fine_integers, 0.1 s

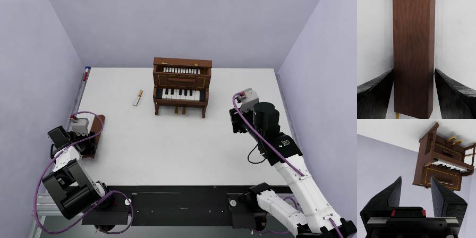R 276 -218 267, 85 23 -47, -34 93 -17, 54. L 244 421 39, 67 -5 -74, -3 -100 4, 55. Camera -159 19 971, 51 -1 -86, 1 -100 1
27576,-21783,26731,-4603,20043,434,5383,24431,42148,3915,28863,-150,11155,5450

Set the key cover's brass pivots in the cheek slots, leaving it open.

28098,-20769,27434,-5915,18286,-720,5462,24744,38910,8557,27890,-927,10639,1363
